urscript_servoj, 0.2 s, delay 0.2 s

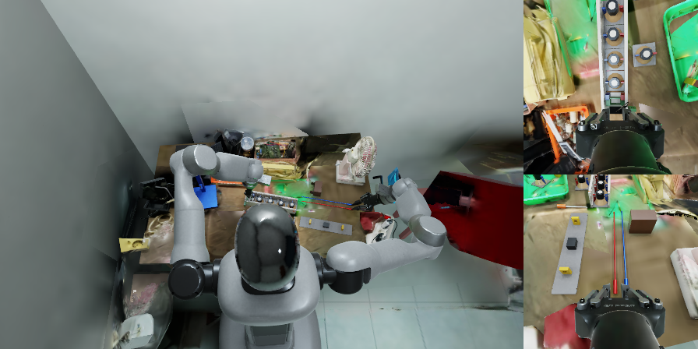R joints -24 26 -44 53 29 19 -62, 417 -458 35, 14 55 -82, 97 -25 0, 20. L joints 144 87 -61 -82 -65 30 26, 499 54 101, 14 6 -99, -95 28 -12, 25. Camera -193 9 1502, 49 -1 -87, -6 -100 -2
servoj([-0.4182, 0.4472, -0.7671, 0.9263, 0.5069, 0.3373, -1.0818]) # right
rq_move(204) # right
servoj([2.5096, 1.5211, -1.0681, -1.4368, -1.1383, 0.5242, 0.4601]) # left
rq_move(193) # left

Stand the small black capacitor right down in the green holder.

servoj([2.5408, 1.5259, -1.0861, -1.3986, -1.1015, 0.5360, 0.4825]) # left
rq_move(255) # left
